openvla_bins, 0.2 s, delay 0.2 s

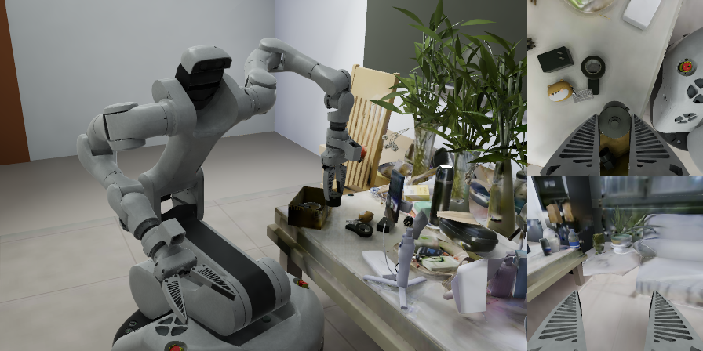R -121 289 1167, 62 59 -52, -75 23 -62, 119. L 248 66 1874, -2 94 34, -75 21 -62, 53. Base. Camera 846, 0 -94 -34

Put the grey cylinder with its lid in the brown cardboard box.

128 128 128 128 128 128 253 122 121 143 128 109 120 102 128 128 128
